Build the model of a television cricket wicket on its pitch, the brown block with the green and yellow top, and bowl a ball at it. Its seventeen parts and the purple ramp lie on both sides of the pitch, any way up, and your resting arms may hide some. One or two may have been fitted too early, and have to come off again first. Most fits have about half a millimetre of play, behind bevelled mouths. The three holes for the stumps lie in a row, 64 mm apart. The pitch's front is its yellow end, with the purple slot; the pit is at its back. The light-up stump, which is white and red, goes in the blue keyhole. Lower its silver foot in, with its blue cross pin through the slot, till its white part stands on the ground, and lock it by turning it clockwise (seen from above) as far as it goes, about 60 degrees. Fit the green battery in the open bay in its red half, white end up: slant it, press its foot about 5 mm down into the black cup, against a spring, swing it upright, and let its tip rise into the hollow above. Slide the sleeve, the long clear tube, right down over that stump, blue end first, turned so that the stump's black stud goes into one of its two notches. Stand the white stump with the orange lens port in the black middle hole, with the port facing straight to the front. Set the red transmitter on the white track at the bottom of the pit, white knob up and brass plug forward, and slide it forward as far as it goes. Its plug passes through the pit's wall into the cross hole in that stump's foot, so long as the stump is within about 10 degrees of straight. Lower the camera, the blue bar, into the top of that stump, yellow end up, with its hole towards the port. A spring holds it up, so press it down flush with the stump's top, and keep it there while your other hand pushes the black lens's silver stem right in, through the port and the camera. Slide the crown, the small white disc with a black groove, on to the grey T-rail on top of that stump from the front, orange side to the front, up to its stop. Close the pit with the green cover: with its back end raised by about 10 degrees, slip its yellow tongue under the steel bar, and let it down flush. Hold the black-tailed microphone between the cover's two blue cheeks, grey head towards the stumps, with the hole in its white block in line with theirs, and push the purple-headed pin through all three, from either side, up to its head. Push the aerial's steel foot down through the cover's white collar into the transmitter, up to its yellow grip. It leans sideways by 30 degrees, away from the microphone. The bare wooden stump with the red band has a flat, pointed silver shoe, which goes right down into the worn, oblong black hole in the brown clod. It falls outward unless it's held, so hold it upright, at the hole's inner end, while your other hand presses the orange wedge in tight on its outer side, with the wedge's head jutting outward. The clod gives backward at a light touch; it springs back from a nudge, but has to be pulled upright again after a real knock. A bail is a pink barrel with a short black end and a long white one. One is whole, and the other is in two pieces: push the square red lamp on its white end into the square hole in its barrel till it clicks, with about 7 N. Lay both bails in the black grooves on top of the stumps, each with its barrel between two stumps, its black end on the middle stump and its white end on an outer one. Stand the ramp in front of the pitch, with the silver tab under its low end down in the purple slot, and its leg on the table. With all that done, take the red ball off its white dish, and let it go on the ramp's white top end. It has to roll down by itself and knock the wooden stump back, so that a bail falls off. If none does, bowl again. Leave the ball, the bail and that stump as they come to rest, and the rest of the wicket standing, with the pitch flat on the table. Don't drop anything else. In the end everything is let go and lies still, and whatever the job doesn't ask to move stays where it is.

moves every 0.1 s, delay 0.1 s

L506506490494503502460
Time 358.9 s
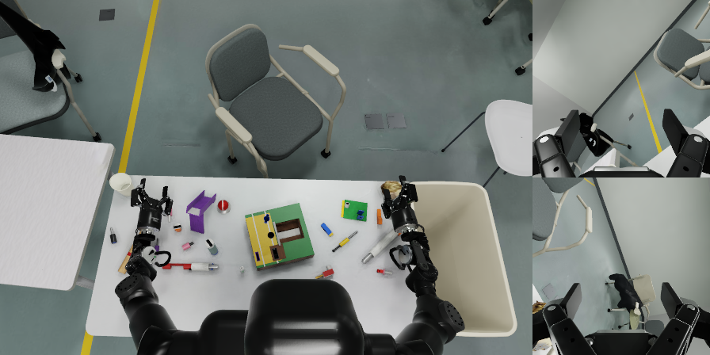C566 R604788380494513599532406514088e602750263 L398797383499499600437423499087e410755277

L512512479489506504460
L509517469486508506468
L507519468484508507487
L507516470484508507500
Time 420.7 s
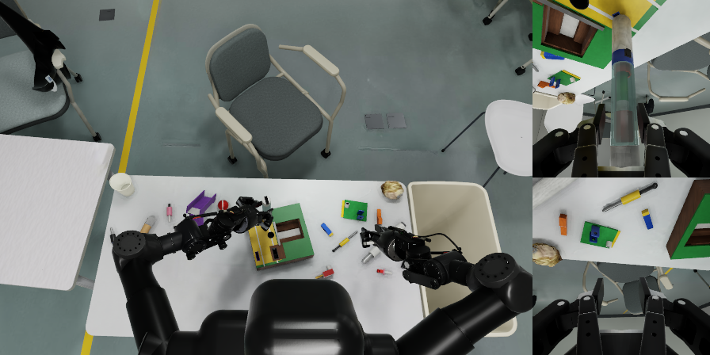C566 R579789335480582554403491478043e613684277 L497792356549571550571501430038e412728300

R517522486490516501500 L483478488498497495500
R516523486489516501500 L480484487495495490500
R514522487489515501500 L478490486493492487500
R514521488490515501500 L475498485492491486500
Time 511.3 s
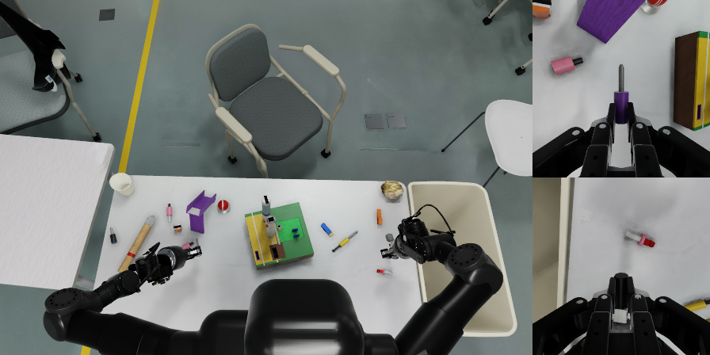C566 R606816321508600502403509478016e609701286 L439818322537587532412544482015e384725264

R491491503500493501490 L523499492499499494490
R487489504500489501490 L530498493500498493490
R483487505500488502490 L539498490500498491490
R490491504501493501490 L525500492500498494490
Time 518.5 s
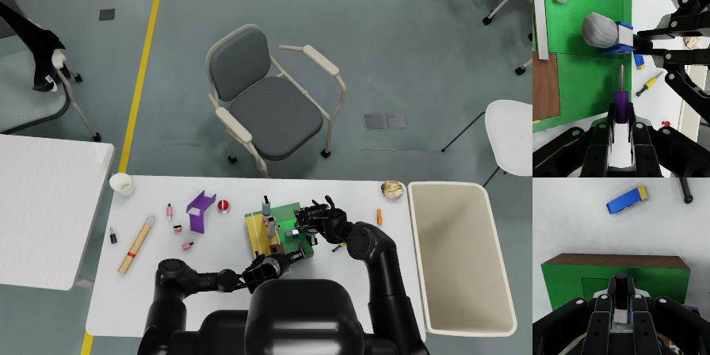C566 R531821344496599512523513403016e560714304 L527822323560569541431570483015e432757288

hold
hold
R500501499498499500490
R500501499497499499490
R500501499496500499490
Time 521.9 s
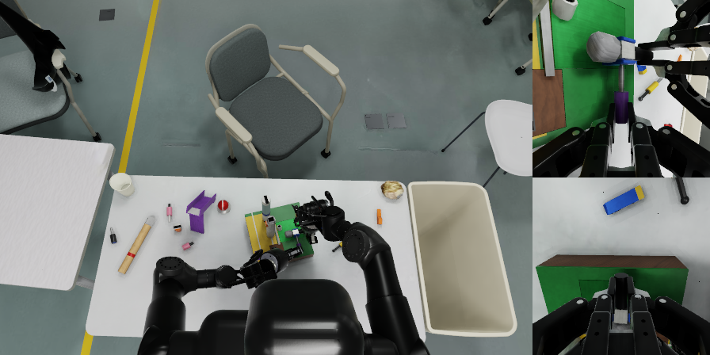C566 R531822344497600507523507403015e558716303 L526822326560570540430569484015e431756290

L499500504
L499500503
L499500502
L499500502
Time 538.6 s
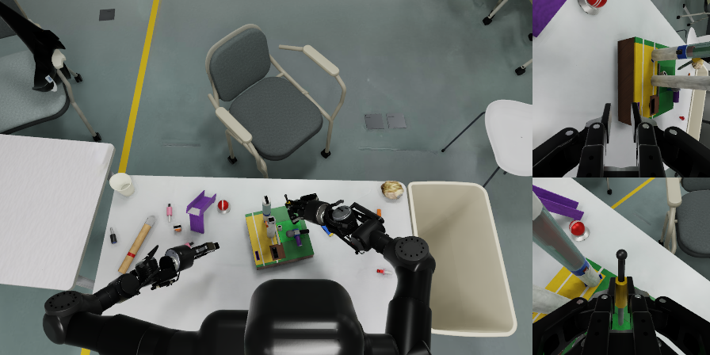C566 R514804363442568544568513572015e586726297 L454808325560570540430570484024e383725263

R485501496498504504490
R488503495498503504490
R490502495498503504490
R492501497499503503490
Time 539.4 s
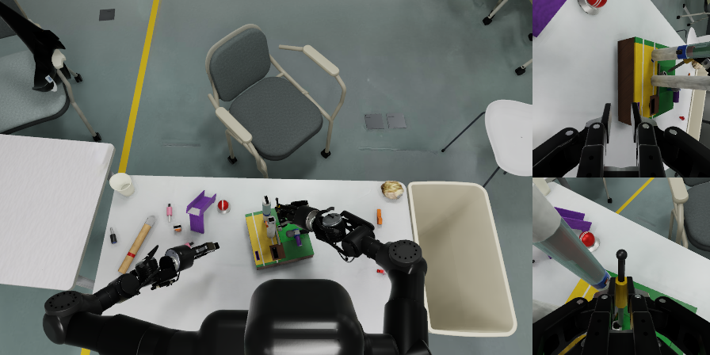C566 R506806360440565546573523564015e583731295 L454808325560570540430570484024e383725263

R496500499
hold
R499498501
R499498501
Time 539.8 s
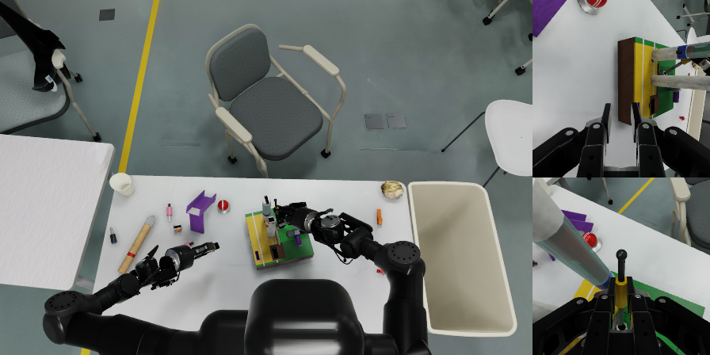C566 R504807359439565546574524563015e582732295 L454808325560570540430570484024e383725263

R499498501
R499498501
R499498501
R499498501
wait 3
R502500498501499500490
R504501496502499500490
R504505495
R503507495
R502509495
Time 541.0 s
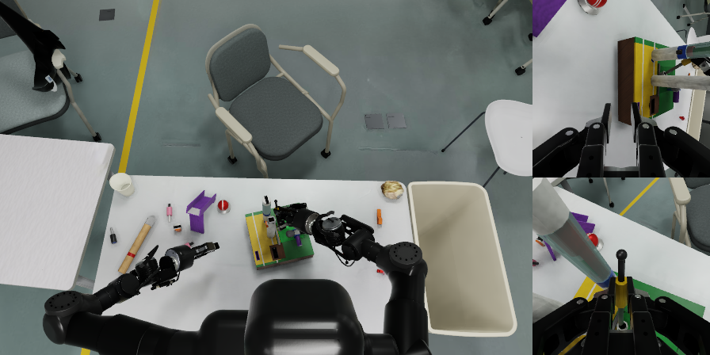C566 R505807358438563547573524564015e583732294 L454808325560570540430570484024e383725263

R502510495
R503513493
R502515491
R502515491
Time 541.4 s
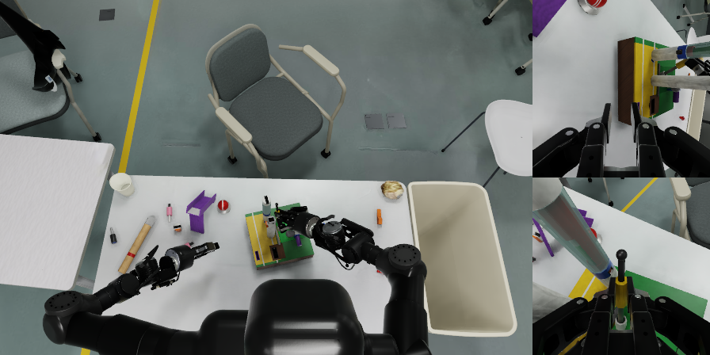C566 R506811356438563547573523564015e583734293 L454808325560570540430570484024e383725263

R502513492
R501511494
R501510494
R501508495
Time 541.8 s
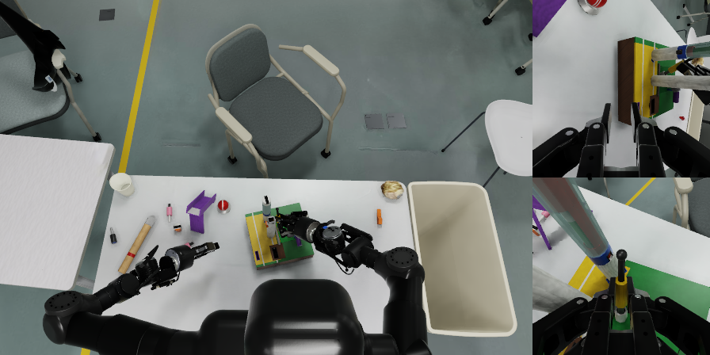C566 R506815354439563547573524564015e583737292 L454808325560570540430570484024e383725263

R501507496
R501507495
R501508495
R501506496
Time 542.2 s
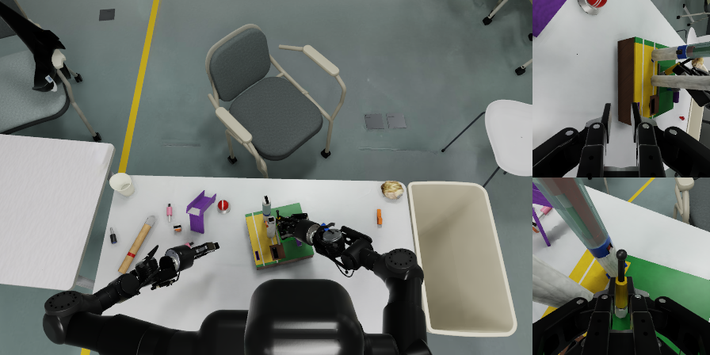C566 R506817353439563547573524564015e583738291 L454808325560570540430570484024e383725263

R501503498
R501502498
R501502498
R501502498
R501502498
R501502498
R501502498
R501502498
R501502498
R500502499
R500502499
R500502499
R500501499
R500500500
R500500500500500500514
R500500500500500500510
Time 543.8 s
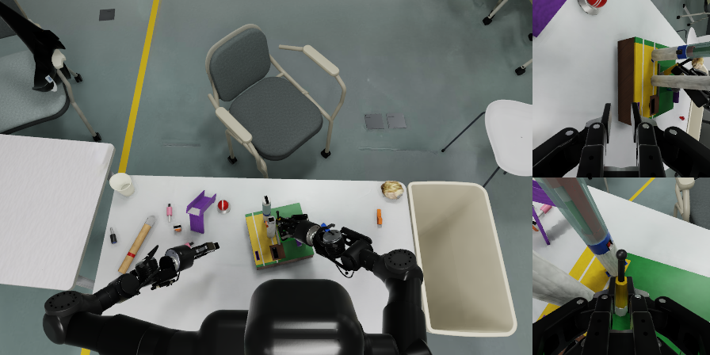C566 R506818352438563547573523564016e582738291 L454808325560570540430570484024e383725263

R500500500500500500507
hold
hold
hold
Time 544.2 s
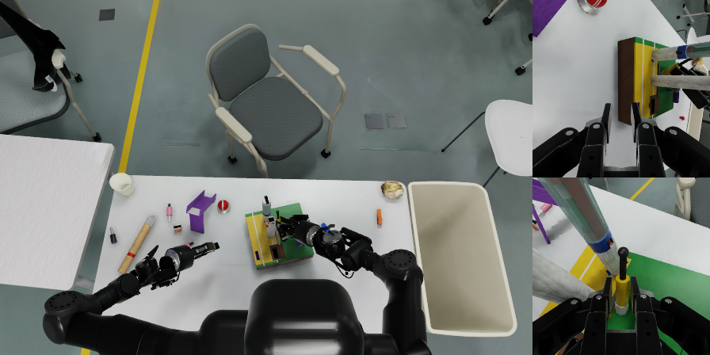C566 R506818352438563547573524564024e584737291 L454808325560570540430570484024e383725263

R508492496
R515484490
R520481489
R520480488499500499500
R524474486496501496507
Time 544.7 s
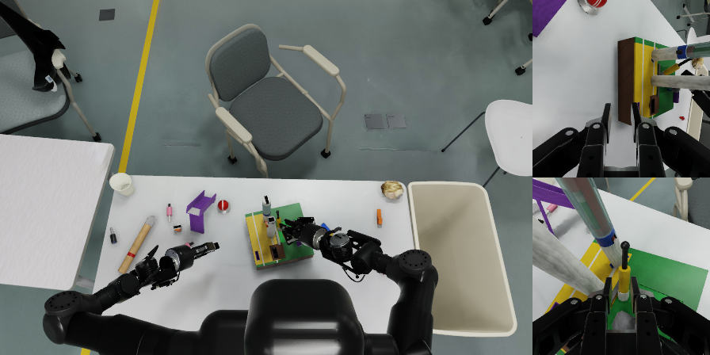C566 R511812347438563546573524564024e591733290 L454808325560570540430570484024e383725263

R527467485494502494507
R531473491494501492500
R535483497493500491500
R532489500494501492500
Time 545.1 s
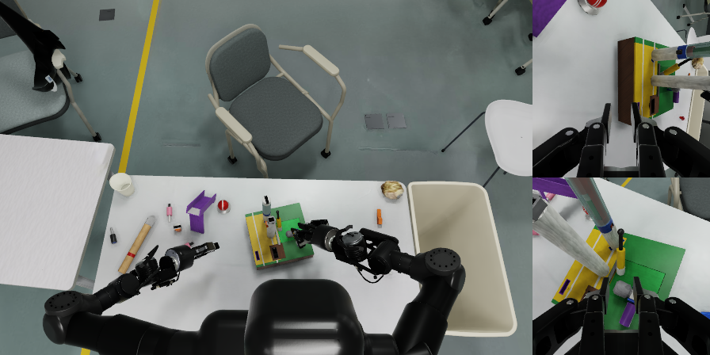C566 R523803341445573540576523561030e602723289 L454808325560570540430570484024e383725263

R530500504495500491500e507491498
R531511506494500490500e501496500
R531515508494500491500
R528519509495499491500
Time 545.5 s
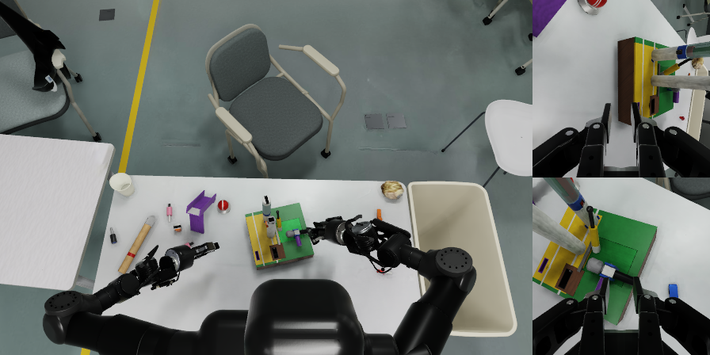C566 R536805342456583533578518559030e604719288 L454808325560570540430570484024e383725263

R525523510496499491500
R523525509496499491500
R520526508496499490500
R515524508497499491500e479503513
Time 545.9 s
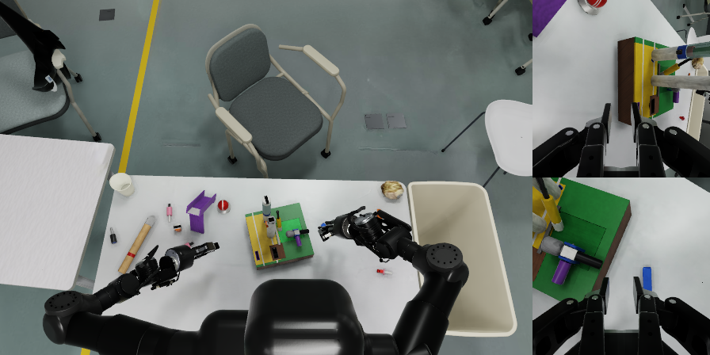C566 R548816346469592526580510559030e599719292 L454808325560570540430570484024e383725263

R509520506498498493500e480502512
R507515507499498494500
R504510505499499496500
R502509503499500497500
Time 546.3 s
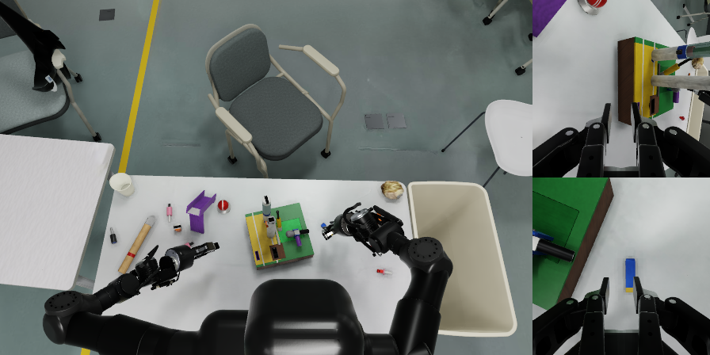C566 R552822348476594523579505561030e593721295 L454808325560570540430570484024e383725263

R502510502499499496500
R501510501499499496500
R500509501e487499506
R501508501499499497500e487498506
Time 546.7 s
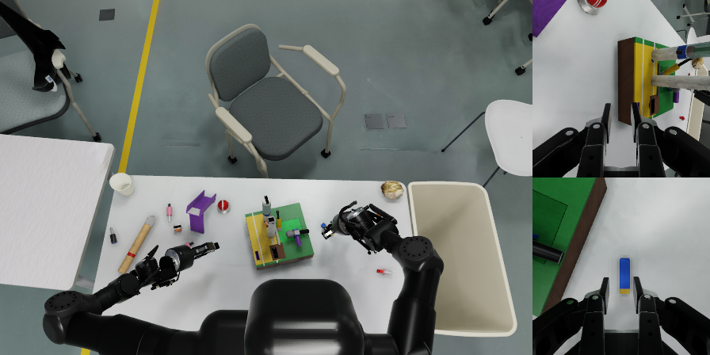C566 R553826349480596522579502561030e589723296 L454808325560570540430570484024e383725263

R500505504500499496500
R499506503500499497500
R500506501
R500503499
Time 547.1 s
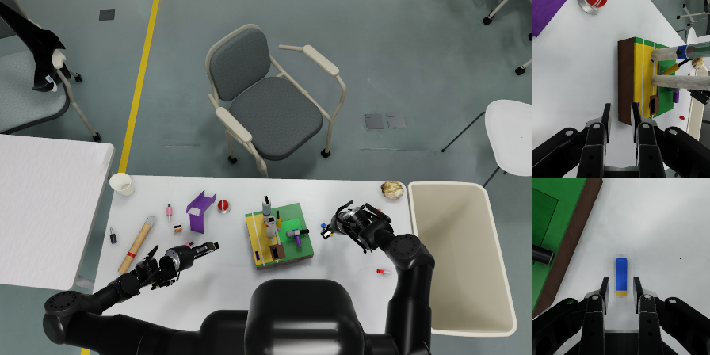C566 R553829350484596521579499562030e585724298 L454808325560570540430570484024e383725263

hold
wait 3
R499509501
R498517502
R496515501
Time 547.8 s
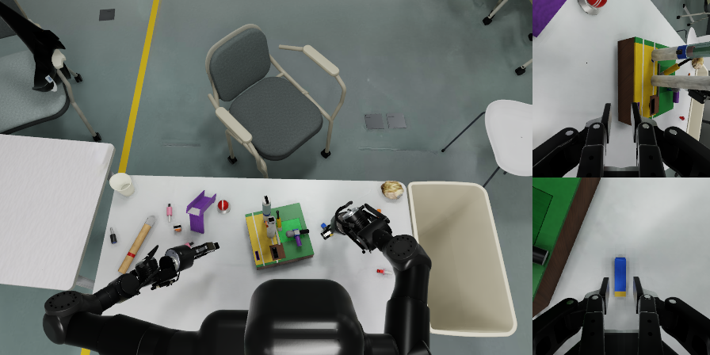C566 R554831350485597521579499562030e583726298 L454808325560570540430570484024e383725263

R496512502
R497511503
R496510502
R496508501
